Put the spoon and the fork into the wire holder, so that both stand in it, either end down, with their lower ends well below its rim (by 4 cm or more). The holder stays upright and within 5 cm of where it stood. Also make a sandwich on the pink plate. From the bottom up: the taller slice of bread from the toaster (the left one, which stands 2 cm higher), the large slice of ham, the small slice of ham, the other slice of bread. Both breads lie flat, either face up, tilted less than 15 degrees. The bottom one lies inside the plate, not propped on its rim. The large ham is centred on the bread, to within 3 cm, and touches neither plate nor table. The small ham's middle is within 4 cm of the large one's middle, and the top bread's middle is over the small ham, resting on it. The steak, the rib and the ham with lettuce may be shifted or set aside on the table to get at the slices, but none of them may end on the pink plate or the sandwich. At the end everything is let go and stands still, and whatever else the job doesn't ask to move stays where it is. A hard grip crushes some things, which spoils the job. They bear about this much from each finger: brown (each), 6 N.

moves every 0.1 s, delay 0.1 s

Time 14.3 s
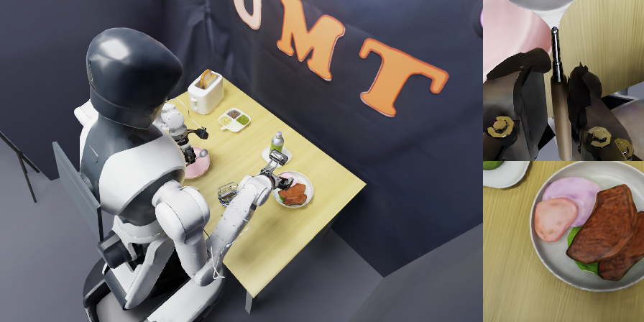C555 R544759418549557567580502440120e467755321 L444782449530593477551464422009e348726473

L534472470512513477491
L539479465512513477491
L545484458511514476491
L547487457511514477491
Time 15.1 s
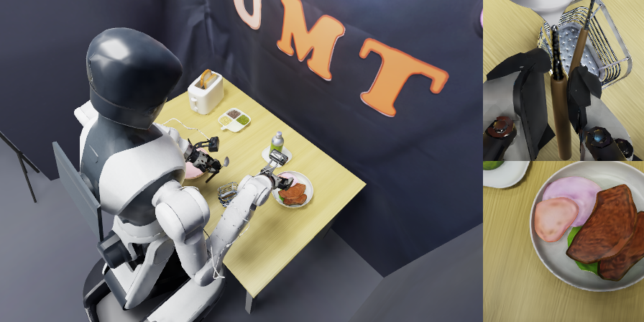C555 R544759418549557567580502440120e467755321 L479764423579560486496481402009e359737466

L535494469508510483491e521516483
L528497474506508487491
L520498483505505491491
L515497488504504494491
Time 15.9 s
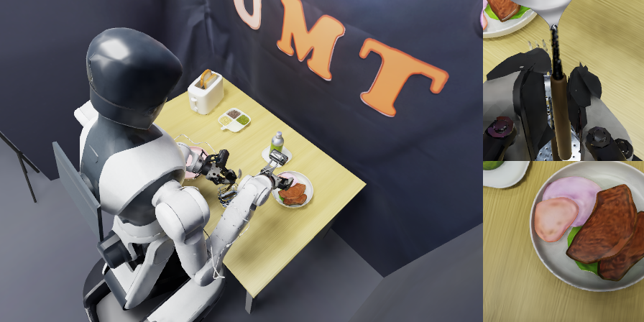C555 R544759418549557567580502440120e467755321 L495761410589540479478498402009e369743460

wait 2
L499508500
L497516500
L494531501
L493540501
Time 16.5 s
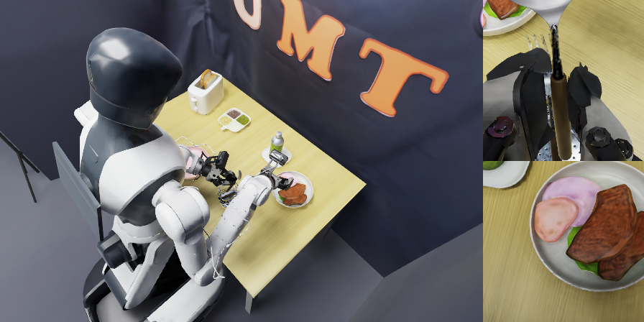C555 R544759418549557567580502440120e467755321 L495764410590539479478499402009e368743460

L492542501
L493538500
L494528500
L496521500
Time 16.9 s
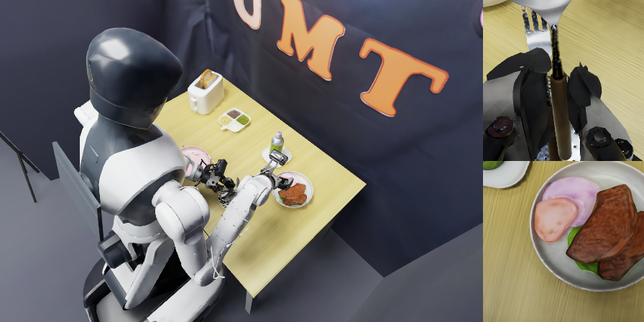C555 R544759418549557567580502440120e467755321 L492779410590539480478499402009e365744458

L498510499
L499504500e497502495
hold
hold
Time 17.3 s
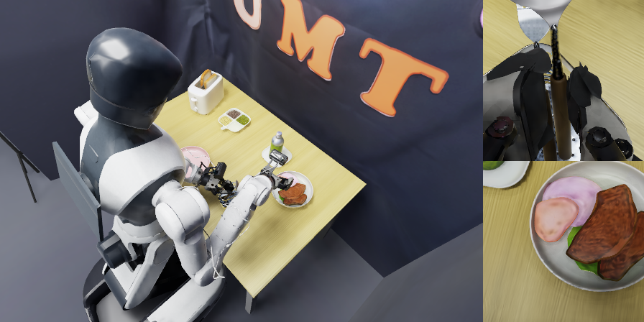C555 R544759418549557567580502440120e467755321 L492783410590539479478499402009e365744456

hold
hold
L499500500500500500526
L498500500500500500526
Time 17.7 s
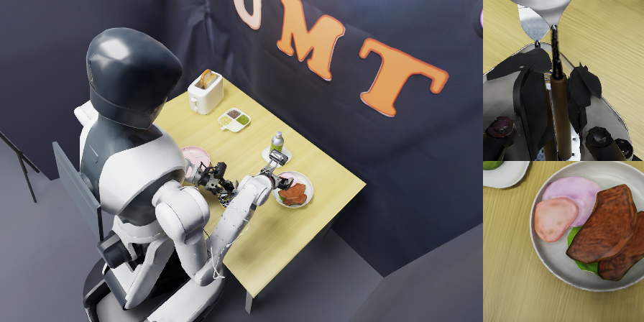C555 R544759418549557567580502440120e467755321 L491783410590540479478498402011e364744456

L493495501500500500521
L489491503500500500505
L479482507501500503500
L470476510502500506500
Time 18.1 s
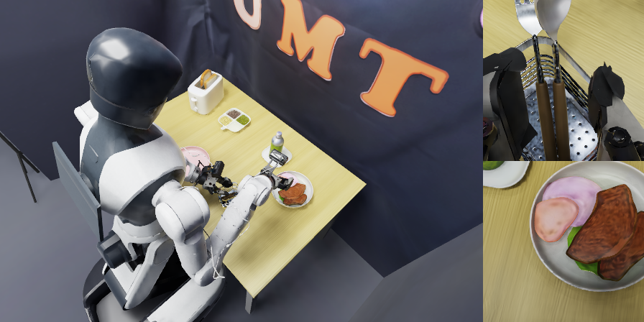C555 R544759418549557567580502440120e467755321 L488780411589541479478499402033e361743458

L467475515503499514500
L467479519504499521500
L475477535503495516500
L481478550502491510500
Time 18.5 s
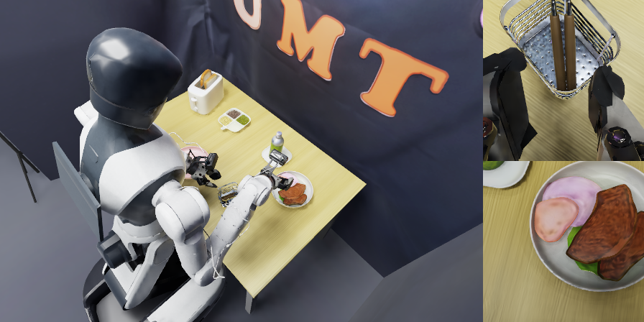C555 R544759418549557567580502440120e467755321 L475773418578561483480498402033e356737465

L486484562502488506500
L490485567501486502500e475479509
L491487570501484500500e474479506
L489488569500484500500
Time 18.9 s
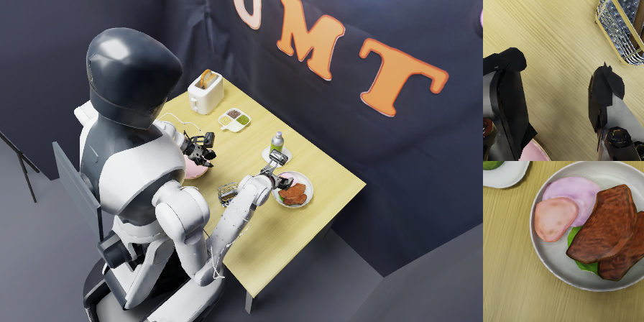C555 R544759418549557567580502440120e467755321 L469767442574567497498497400033e349728471

L490488569501485500500
L490488570501485500500
L489489571501484501500
L489489571501484501500
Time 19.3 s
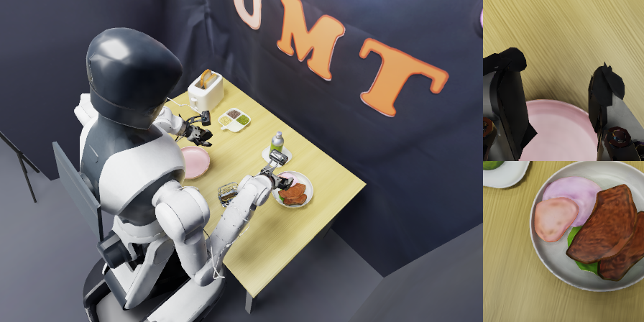C555 R544759418549557567580502440120e467755321 L464762468573567512519497402033e341719474

L490488570501484501500e493491501
L489488571501484501500e496495500
L489489570500484500500
L488489571500484500500
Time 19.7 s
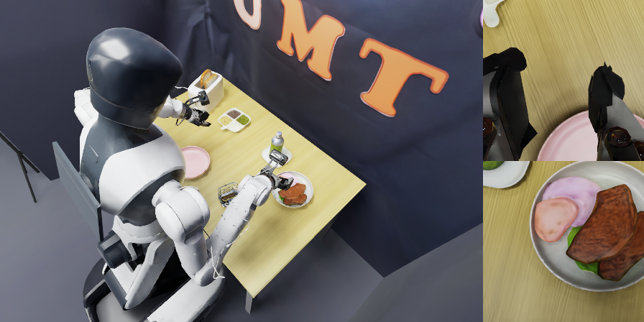C555 R544759418549557567580502440120e467755321 L460758496568568527540497408033e339715476

L488488571500484501500
L489487571500484501500
L490486570500485500500
L490486570500485500500
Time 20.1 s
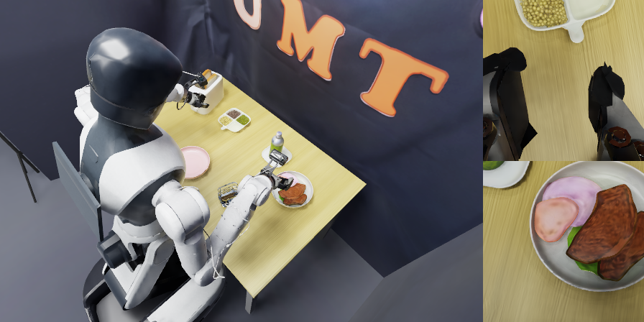C555 R544759418549557567580502440120e467755321 L455754523559569541559498419033e342714478

L491488570500485500500e523509508
L492489570501485500500e528509509
L493493569500485500500
L494495570500486500500
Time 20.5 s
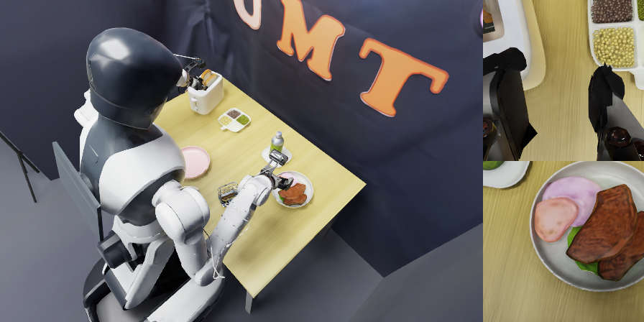C555 R544759418549557567580502440120e467755321 L451750551549570553574499433033e351716482

L497501566499489500500
L499504564500490500500
L500505554500492499500
L501505544500494499500
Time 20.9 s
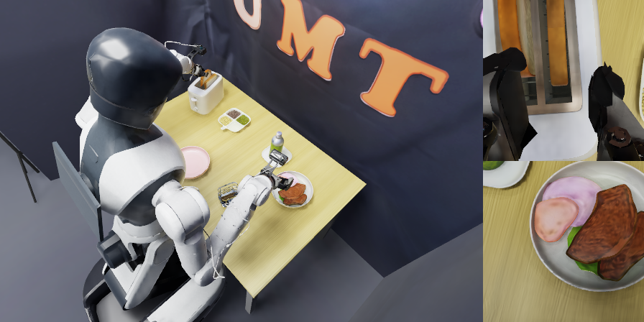C555 R544759418549557567580502440120e467755321 L449751577540570559583499445033e365716487

L500504531500495500500
L500503521500497500500
L501501511
L500500504
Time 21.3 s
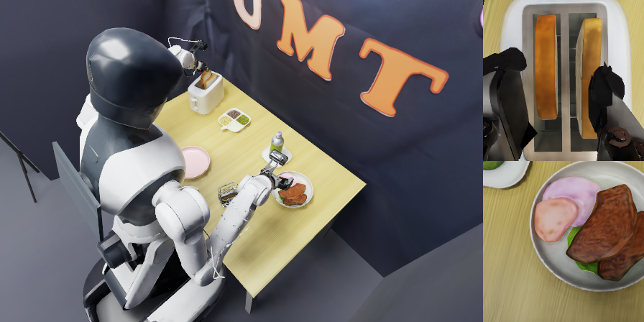C555 R544759418549557567580502440120e467755321 L449753588537570561586498449033e375714489

hold
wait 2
L499507506
L498514511
L499523511
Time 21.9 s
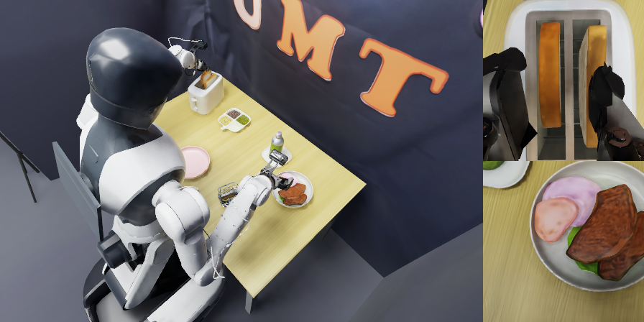C555 R544759418549557567580502440120e467755321 L449754590538569561586498449033e376714489

L503526510
L504523507
L502518505
L501508504
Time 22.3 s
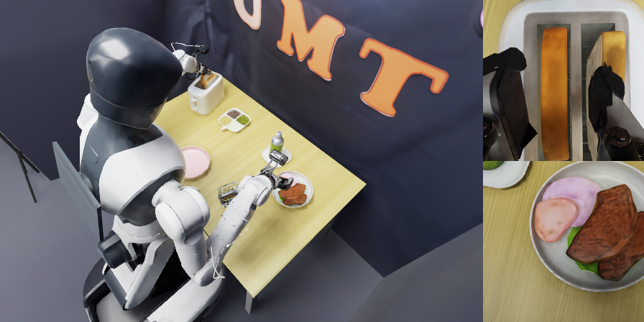C555 R544759418549557567580502440120e467755321 L450763593538569561586498449033e382714489

L500503501
hold
hold
hold
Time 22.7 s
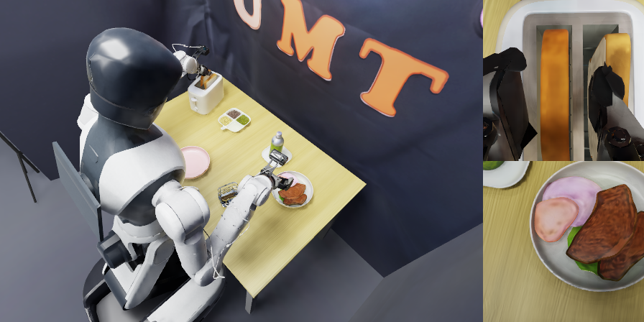C555 R544759418549557567580502440120e467755321 L450765594537570561586498449033e384714489

hold
L500502501500501500500
L499504501
L499503501
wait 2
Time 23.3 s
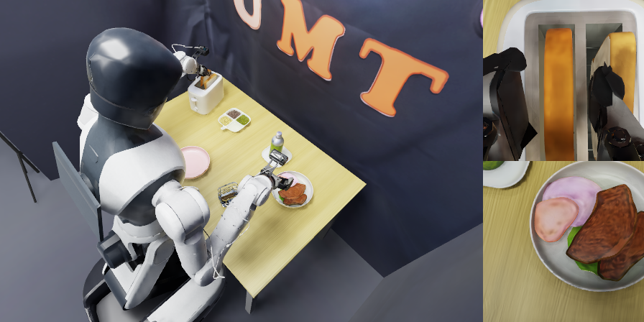C555 R544759418549557567580502440120e467755321 L450765594538570561586498449033e384714489

hold
L501500500500500500495
L501500500500500500495
L500500500500500500495
L500500500500500500495
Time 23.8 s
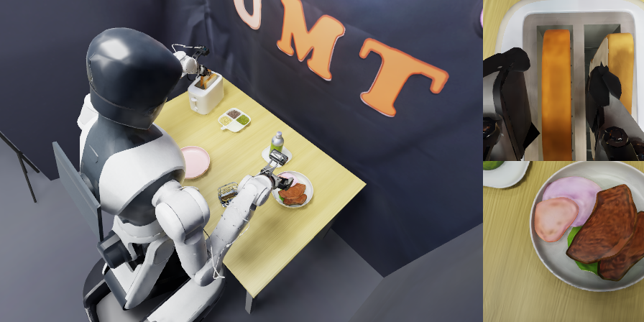C555 R544759418549557567580502440120e467755321 L450765594538570561586498449030e384713489

L500500500500500500495
L500500500500500500495
L500500500500500500495
L500500500500500500495
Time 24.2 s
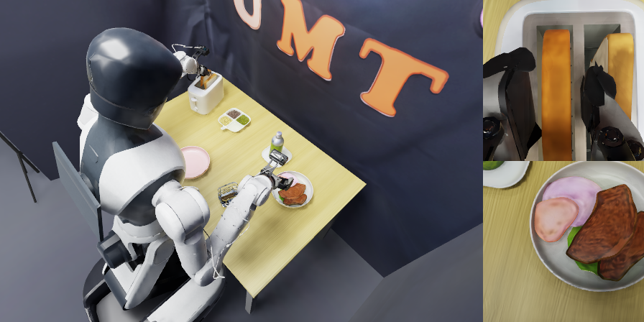C555 R544759418549557567580502440120e467755321 L450765594538570561586498449023e384713489

L500500500500500500495
L500500500500500500495
L500500500500500500495
L500500500500500500495
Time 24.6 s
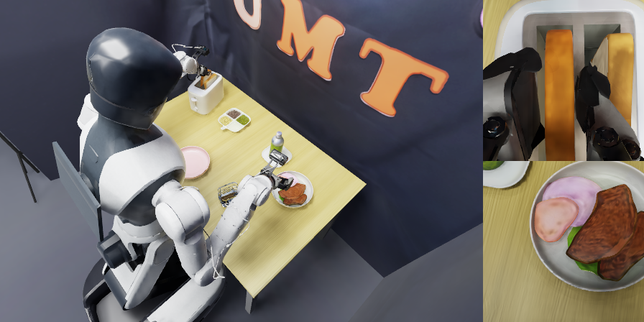C555 R544759418549557567580502440120e467755321 L450765594538570561586498449017e384713489

L500500500500500500495
hold
hold
hold
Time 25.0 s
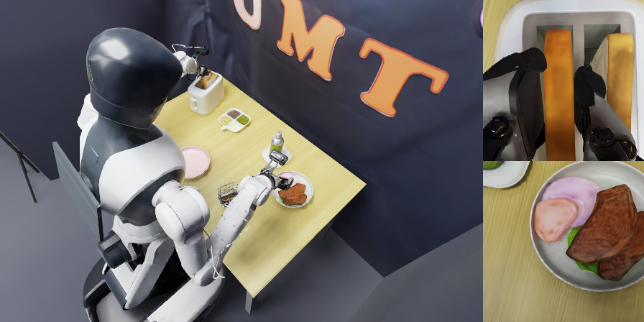C555 R544759418549557567580502440120e467755321 L450765594538570561586498449013e384713489

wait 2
L500490500
L500481500
L500465501
L501454501
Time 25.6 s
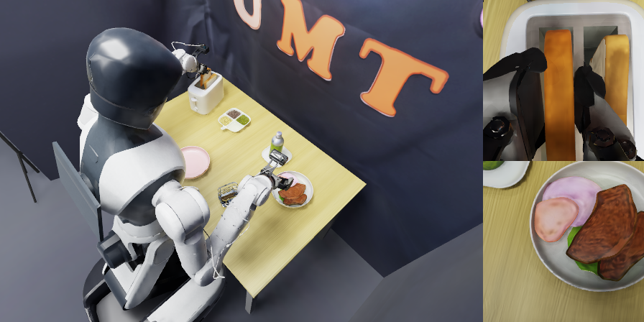C555 R544759418549557567580502440120e467755321 L450761594537570561586499449013e383712490

L501450497
L501454491500501498500
L501471473498502497500
L500487458497503497500
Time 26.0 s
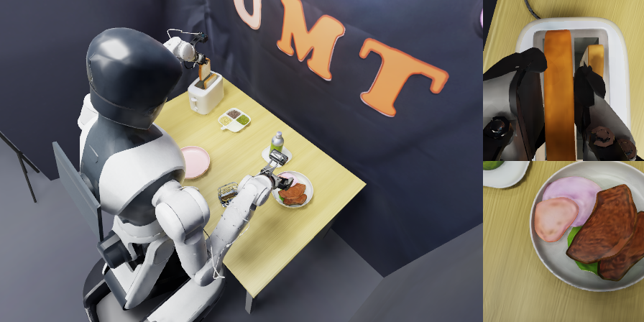C555 R544759418549557567580502440120e467755321 L450744591539570560585497448013e377710491

L500500441496504497500
L500502434496505496500
L499505430495506496500e461519480
L497507430495506496500e464518478
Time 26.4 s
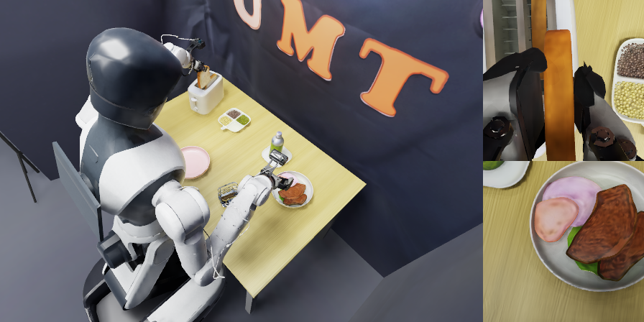C555 R544759418549557567580502440120e467755321 L450742568546571554582489444013e362715486

L496512430494506494500
L494517431493507494500
L492523434491508493500
L490527436490508492500
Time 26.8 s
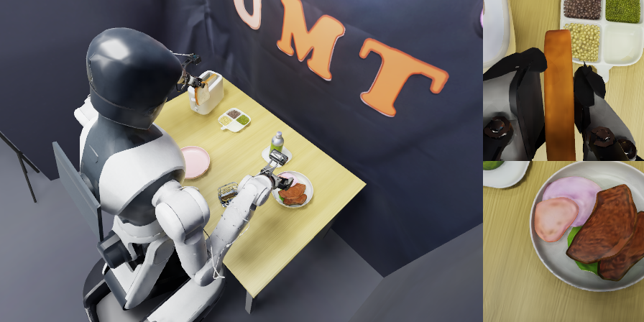C555 R544759418549557567580502440120e467755321 L450747541557571543575477438013e348722476

L488531437489508491500
L488534437489509491500
L487535438489509491500
L487534438489509491500
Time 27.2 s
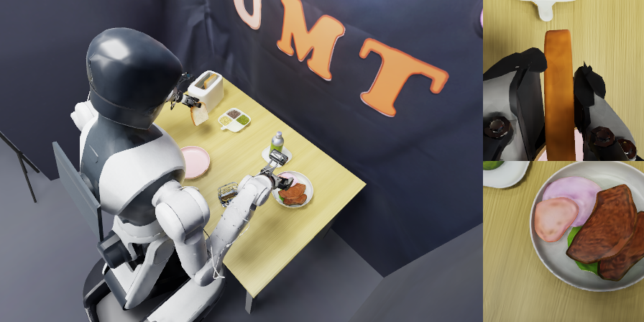C555 R544759418549557567580502440120e467755321 L447759516571567525562458434013e336728460

L487534439489508492500e482510449
L487533439488508492500e485507451
L488532441489508491500
L488531445489508491500
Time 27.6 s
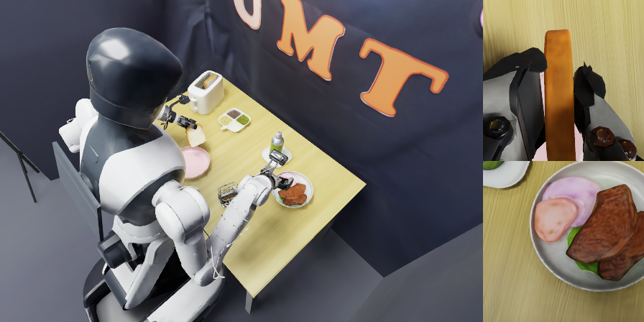C555 R544759418549557567580502440120e467755321 L443771491581558505546442434013e329731442

L489528452490506494500
L491523461492505496500
L494516472495504496500
L495512481496502498500
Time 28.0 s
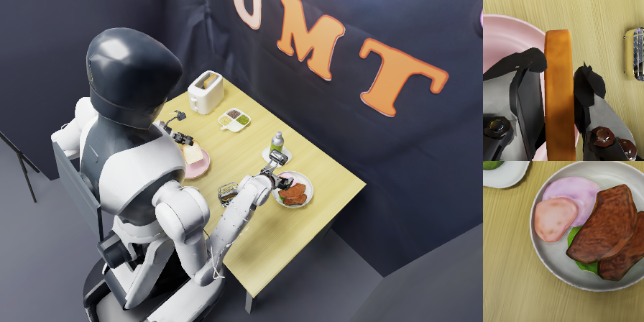C555 R544759418549557567580502440120e467755321 L440781474586550491534430437013e326730432

L498506490
L499502496
hold
hold
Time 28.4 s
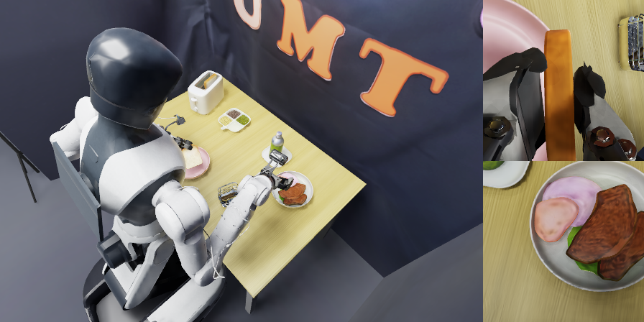C555 R544759418549557567580502440120e467755321 L439783470586549489533428438013e325730430

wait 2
L500508499
L501515499
L501521498
L501521498
L501519498
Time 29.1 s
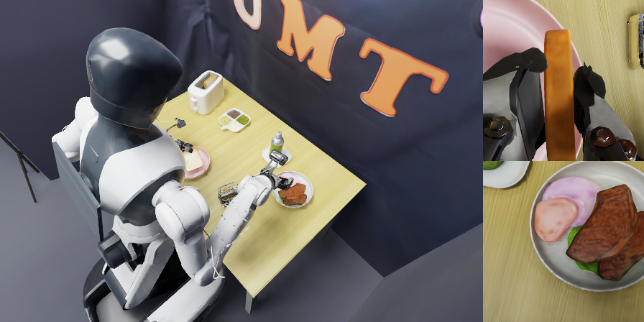C555 R544759418549557567580502440120e467755321 L439789470586549489533429438013e327731429

L501516498
L501509499
L501503500
L501500500
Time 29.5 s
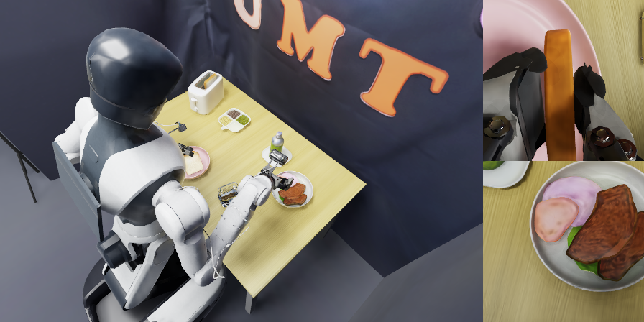C555 R544759418549557567580502440120e467755321 L439794469586549489533428439013e328733429

hold
hold
R500500500500500500464 L499500502500500500540
R500500500500500500464 L498499503500500499540
R500500500500500500475 L498499505500500500540
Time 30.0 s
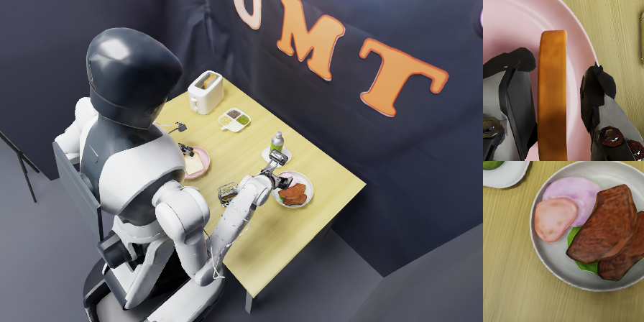C555 R544759418549557567580502440100e467755321 L439794469587549489532428438034e328733429

R500500500500500500493 L498499506500500500540
L498499505500500500540
L497499505500500500540
L496496506500500500534
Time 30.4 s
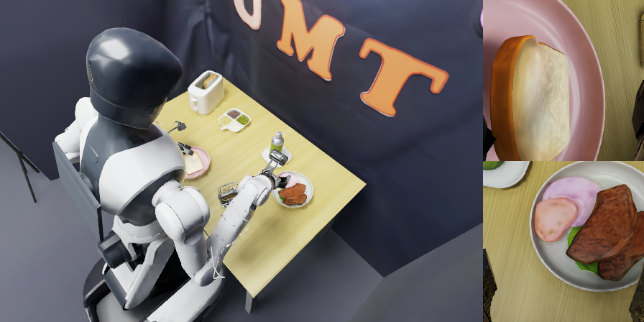C555 R544759418549557567580502440085e467755321 L439794471587548489532428439092e328732430

L495494508500500501521
L493482512500500501508
L492470515
L494460526503499502500
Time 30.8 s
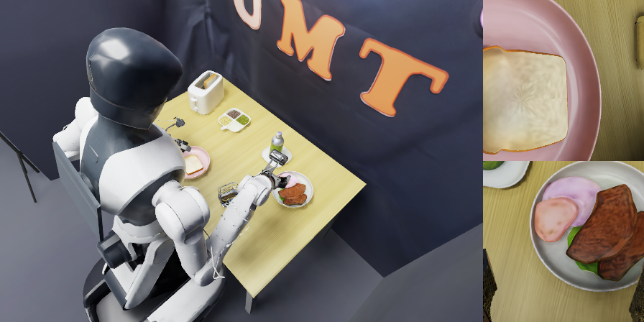C555 R544759418549557567580502440085e467755321 L437788474587549489533428439118e327731432

L495455535505498503500
L504460549510496506500
L511469558514493510500
L518473562516492510500
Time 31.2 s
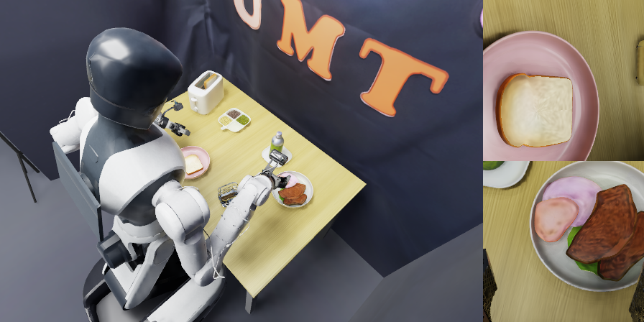C555 R544759418549557567580502440085e467755321 L436774490583556498542436435118e325727440

L520474562516493510500e523505541
R506506502498501501500 L520477561515493511500e527503544
R511513503496503502500 L521476563515492511500
R520523506494505504500 L521476563515492511500
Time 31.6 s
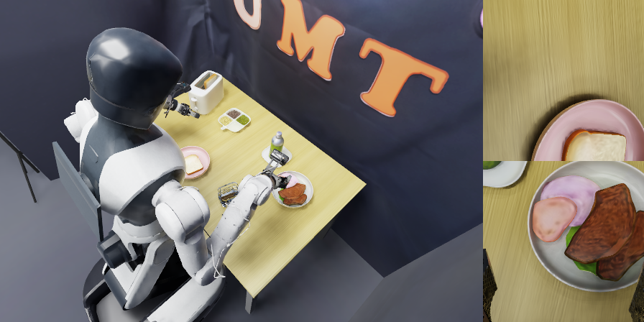C555 R545760418549558565579502439085e468755322 L442765515571567521559459430118e334728457

R525528508492506505500 L521476563515492511500
R529531509491507505500 L519479563514492510500
R530531510491507505500 L518480564513491510500
R529532510490507506500 L516486565511491508500
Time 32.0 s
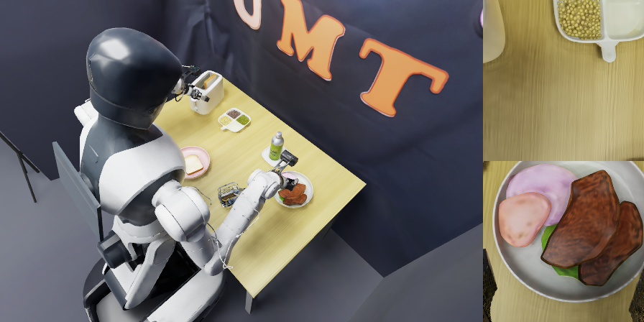C555 R555772420551568553573499432085e475755331 L449758541556571543572484432118e347724474

R530532510490507506500 L516488566509491507500
R527528510492506505500 L510497563505492504500
R524525509493506505500 L508501561502492502500
R517519507495504504500 L503506552500492501500
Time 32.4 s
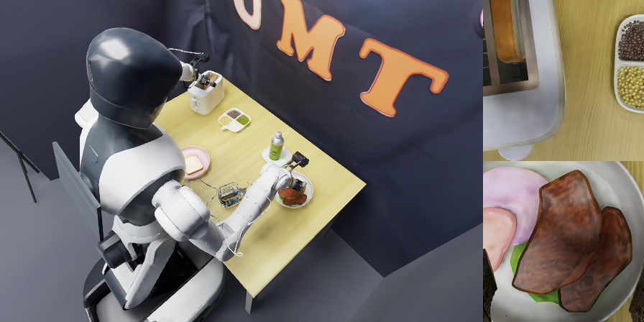C555 R567784423550578539566495425085e484753342 L454755567544570556580498440118e364722483

R511513505496503502500 L503504542500494500500
R506506503 L501503530500496500500
R501502503 L500503521500497500500
L500501510
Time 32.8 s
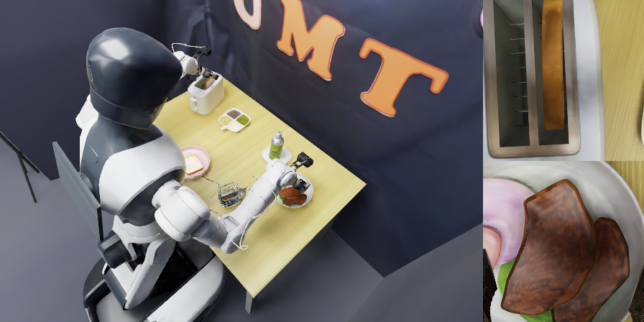C555 R571788425549581533564493423085e487751347 L454757582539570560584499446118e376719487

L500500503
hold
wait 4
R503508502498500503500 L500501500500500500492
R505515504496500505500 L500501500500500500492
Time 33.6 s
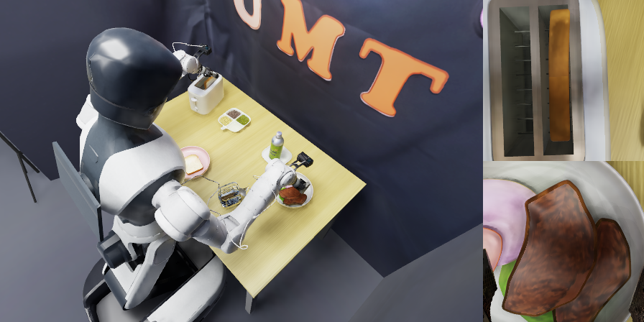C555 R571789425548581533564493423085e488751348 L454757584539570560585499447117e378718487

R508526506493501508500 L500500500500500500484
R510533509491501511500 L500500500500500500484
R509532507492501509500 L500500500500500500484
R507526506495501506500 L500500500500500500484
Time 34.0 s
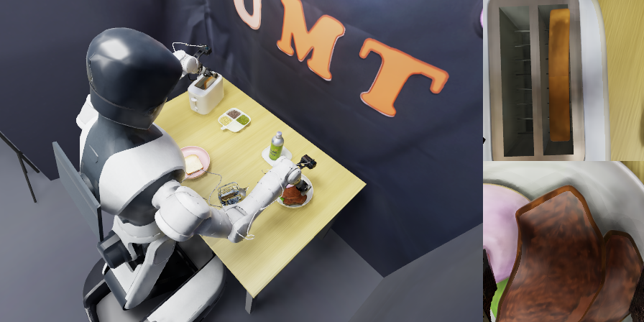C555 R574800427539589524563493423085e494746356 L454757584539570560585499447098e378718487

R503520503498500503500 L500500500500500500484
R501515501 L500500500500500500484
R500508500 L500500500500500500484
R499503500 L500500500500500500484
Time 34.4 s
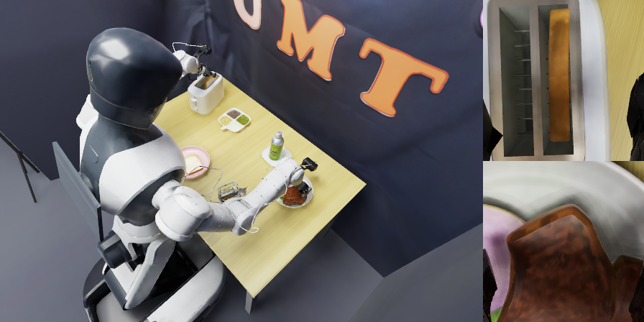C555 R575808428536591521563493423085e497743361 L454757584539570560585499447076e378718487

L500500500500500500484
L500500500500500500484
L500500500500500500484
L500500500500500500484
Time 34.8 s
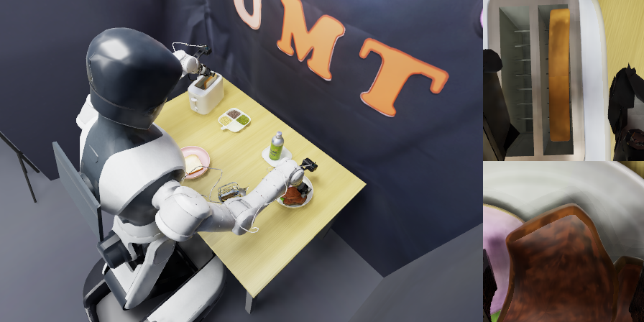C555 R575808428536591521563493423085e497742361 L454757584539570560585499447054e378718487

L500500500500500500484
L500500500500500500489
L500500500500500500494
hold
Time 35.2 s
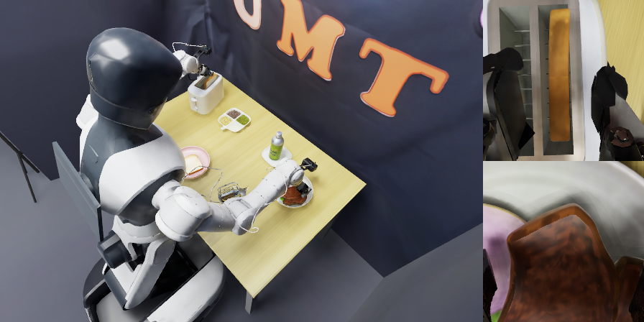C555 R575808428536591521564493423085e497742361 L454757584539570560585499447036e378718487

hold
hold
R500500500500500500492
R500500500500500500492
R500500500500500500484
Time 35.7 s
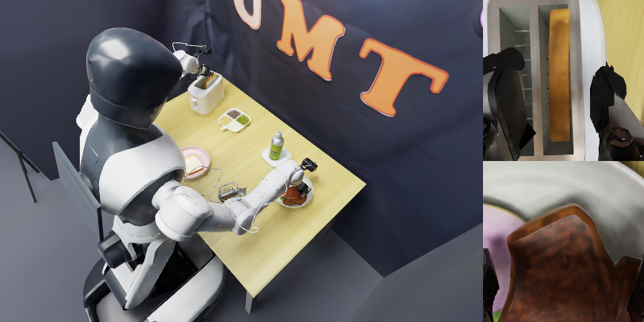C555 R575808428536591521564493423080e497742361 L454757584539570560585499447035e378718487

R500500500500500500484
R500500499500500500484
R500500499500500500484
R500500499500500500492
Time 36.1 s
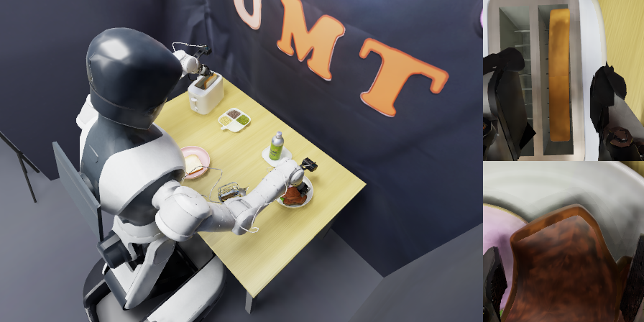C555 R575808429536591521564493423072e497742361 L454757584539570560585499447035e378718487

R500500500500500500492
R500491500500500500492
R500482500
R500469498
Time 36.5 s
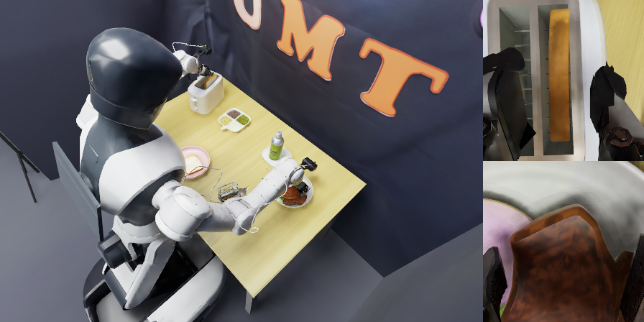C555 R575806429535591521564493423072e496743360 L454757584539570560585499447035e378718487

R499463495
R490470482501501500490
R482481471502501501490
R471494456503500502490
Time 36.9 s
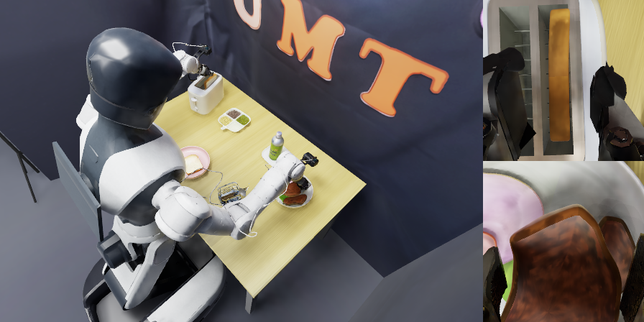C555 R571794424534591522563495423072e494745355 L454757584539570560585499447035e378718487

R465499450504500502490
R462502445503500503490
R462502445503500503490e470511440
R468505451503501502490e474504443
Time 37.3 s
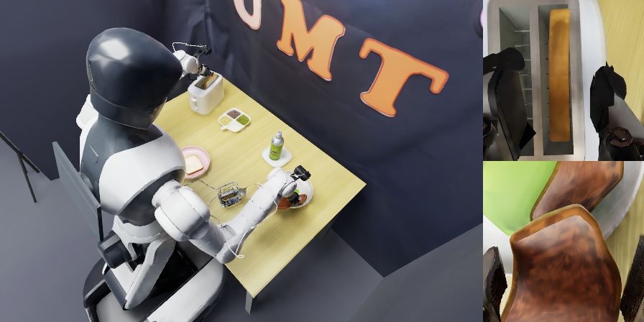C555 R558793406530591527564502423072e483753337 L454757584539570560585499447035e378718487

R472510456
R481520472501500501490
R488529483
R495532492e495497486
